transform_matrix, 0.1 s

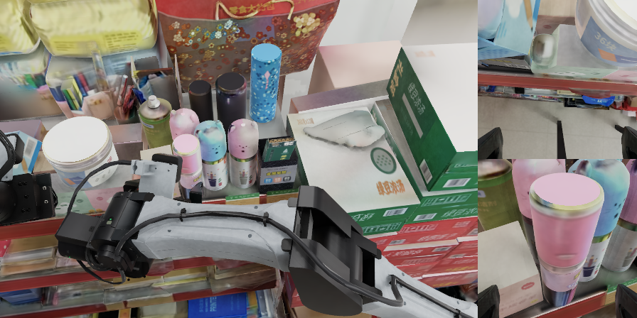R 316 111 120, 87 -30 -38, -32 -95 2, 81. L 292 352 148, 49 4 -87, 8 -100 0, 83. Camera -62 48 670, 61 -8 -79, -13 -99 0
right matrix: 0.367 -0.316 0.875 0.316 -0.107 -0.948 -0.298 0.111 0.924 0.016 -0.382 0.120; gripper: 0.081
left matrix: 0.867 0.084 0.491 0.292 0.074 -0.996 0.041 0.352 0.492 0.000 -0.870 0.148; gripper: 0.083

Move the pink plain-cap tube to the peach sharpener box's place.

right matrix: 0.370 -0.317 0.873 0.343 -0.106 -0.948 -0.299 0.093 0.923 0.018 -0.384 0.141; gripper: 0.080
left matrix: 0.867 0.084 0.491 0.292 0.073 -0.996 0.041 0.352 0.493 0.000 -0.870 0.148; gripper: 0.082
